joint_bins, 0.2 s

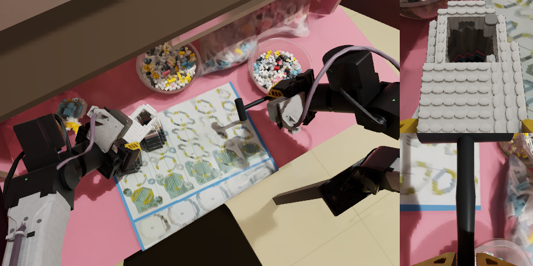R joints 13 56 30 -17 -17 -75, 270 -195 119, 60 45 -66, 76 -8 64, 10. L joints -10 94 62 -29 39 49, 352 145 121, 26 -68 -69, -93 -36 -1, 55. Camera 123 84 728, 25 -14 -96, -50 -87 0

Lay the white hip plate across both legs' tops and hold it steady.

107 131 138 89 113 119 0 128 128 128 128 128 128 96
